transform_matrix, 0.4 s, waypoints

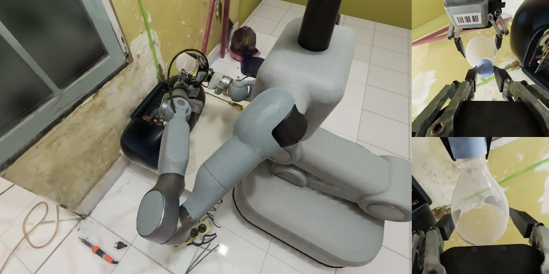R 494 -135 323, 98 1 20, -18 -36 92, 89. L 453 -52 333, 50 -84 -22, 23 38 -90, 31. Camera 7 528 921, 26 -47 -84, -87 -48 0
right matrix: -0.077 -0.183 0.980 0.494 0.934 -0.356 0.007 -0.135 0.348 0.916 0.198 0.323; gripper: 0.089
left matrix: -0.834 0.234 0.499 0.453 -0.396 0.376 -0.838 -0.052 -0.384 -0.896 -0.221 0.333; gripper: 0.031

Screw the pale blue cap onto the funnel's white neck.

right matrix: -0.069 -0.184 0.981 0.494 0.935 -0.354 0.000 -0.138 0.347 0.917 0.196 0.322; gripper: 0.056
left matrix: -0.835 0.233 0.498 0.452 -0.395 0.376 -0.838 -0.049 -0.383 -0.897 -0.222 0.334; gripper: 0.016
